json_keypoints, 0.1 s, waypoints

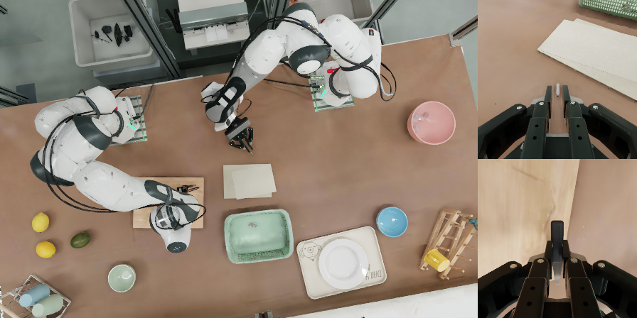R 336 -258 64, -57 2 -82, -82 1 58, 12. L 202 67 30, 77 39 -50, 45 -89 1, 16. Camera 344 -4 1380, -7 1 -100, 18 98 0
{"right": {"points": [404.7, -260.1, 161.9, 349.0, -257.9, 54.4, 322.5, -257.5, 73.0]}, "left": {"points": [109.6, 20.8, 90.4, 210.6, 51.4, 30.5, 194.3, 83.6, 30.2]}}

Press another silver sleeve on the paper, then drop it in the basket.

{"right": {"points": [403.8, -260.1, 161.4, 343.1, -258.0, 57.5, 326.7, -257.7, 69.0]}, "left": {"points": [110.2, 22.1, 89.8, 211.2, 53.4, 30.3, 195.0, 85.1, 30.2]}}
